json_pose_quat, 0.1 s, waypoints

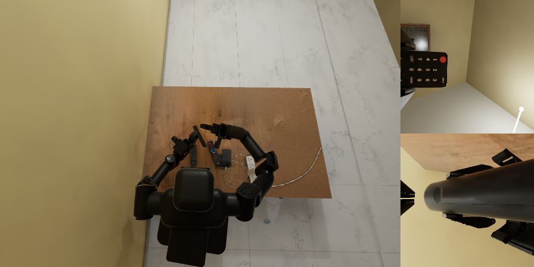R 499 -30 319, 32 90 -30, -20 37 91, 0. L 455 7 289, 70 -61 37, -19 34 92, 44. Camera 66 -30 1509, 30 1 -95, 2 -100 -1
{"right": {"position": [0.499, -0.030, 0.319], "rotation": [0.192, 0.012, 0.805, 0.561], "gripper": 0.000}, "left": {"position": [0.455, 0.007, 0.289], "rotation": [0.775, 0.494, 0.264, 0.291], "gripper": 0.044}}

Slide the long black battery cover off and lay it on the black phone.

{"right": {"position": [0.498, -0.021, 0.316], "rotation": [0.190, 0.013, 0.806, 0.561]}, "left": {"position": [0.459, 0.008, 0.295], "rotation": [0.783, 0.479, 0.269, 0.291], "gripper": 0.025}}
